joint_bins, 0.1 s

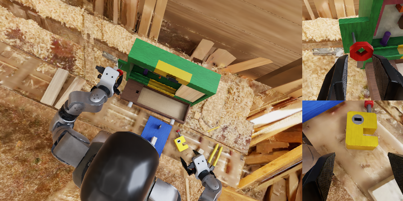R joints 19 -52 -8 12 19 -12 60, 165 -263 44, 44 57 -69, 81 -59 3, 64. L joints -13 33 16 -47 -84 72 56, 297 174 181, 87 1 -48, 0 -100 -1, 28. Camera 71 32 857, 28 -3 -96, 46 -87 16

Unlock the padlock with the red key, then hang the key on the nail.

128 129 128 127 129 127 128 202 127 128 127 130 122 125 136 0
